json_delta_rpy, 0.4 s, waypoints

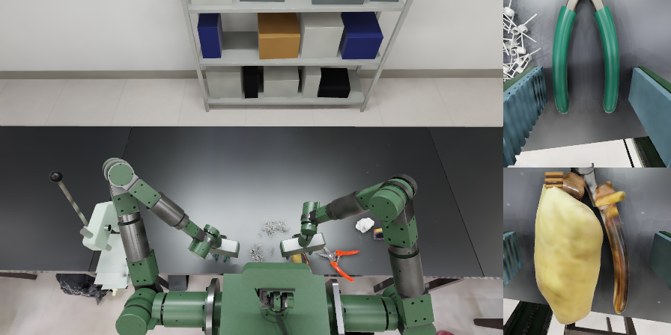R 234 -116 29, 1 0 -100, 21 -98 0, 86. L 227 191 26, 1 0 -100, -16 -99 0, 55. Camera -89 38 1206, 52 3 -85, 2 -100 -2

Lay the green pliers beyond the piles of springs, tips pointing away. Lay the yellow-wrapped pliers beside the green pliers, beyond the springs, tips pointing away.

{"right": {"position": {"x": -1.6, "y": 0.4, "z": -8.7}, "rotation": {"roll": -0.1, "pitch": 0.2, "yaw": 0.3}, "grip": 0.51}, "left": {"position": {"x": -1.6, "y": -0.8, "z": -9.1}, "rotation": {"roll": -0.1, "pitch": 0.1, "yaw": -0.4}, "grip": 0.14}}
